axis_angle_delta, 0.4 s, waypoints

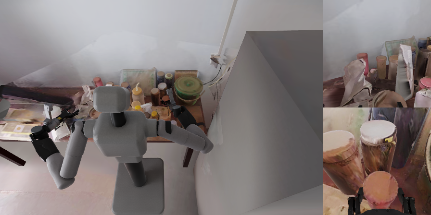R 470 -264 91, 83 26 -50, 29 -96 0, 68. L 262 421 227, 89 -38 -26, -39 -92 2, 70. Camera -480 -213 1179, 62 0 -78, 0 -100 0

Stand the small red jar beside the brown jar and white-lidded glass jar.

right position: 0.1 0.0 -1.0; rotation: -0.15 0.44 -0.89 0.1; gripper: 5.4
